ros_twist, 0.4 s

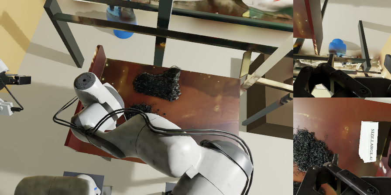R 307 166 205, -8 -1 -100, -7 100 -1, 88. L 375 455 425, 48 -1 -88, 0 100 -1, 88. Camera 62 -39 1163, 36 2 -93, 10 -99 2

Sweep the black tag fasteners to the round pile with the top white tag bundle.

right_twist: {linear: {x: -0.001, y: 0.001, z: 0.000}, angular: {x: 0.00, y: 0.01, z: 0.00}}
right_gripper: {position: 0.087}
left_twist: {linear: {x: 0.000, y: 0.000, z: 0.000}, angular: {x: 0.00, y: 0.00, z: 0.00}}
left_gripper: {position: 0.088}
